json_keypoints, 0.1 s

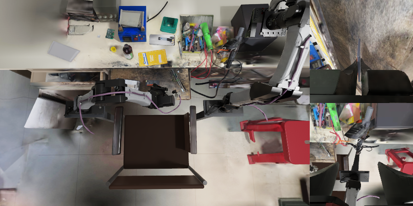R 269 -438 405, 48 2 -88, 2 -100 -2, 87. L 146 -4 54, 73 -20 -66, -67 2 -75, 5. Camera -146 4 1058, 18 0 -98, -1 -100 0
{"right": {"points": [211.4, -440.5, 510.2, 268.0, -384.3, 405.8, 269.7, -491.3, 404.0]}, "left": {"points": [59.1, 19.7, 132.5, 138.2, -4.0, 44.6, 154.6, -4.5, 63.0]}}

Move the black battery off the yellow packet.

{"right": {"points": [211.4, -440.5, 510.2, 268.1, -384.3, 405.9, 269.8, -491.3, 404.1]}, "left": {"points": [54.9, 20.5, 126.9, 141.4, -2.3, 46.3, 153.7, -2.4, 62.0]}}
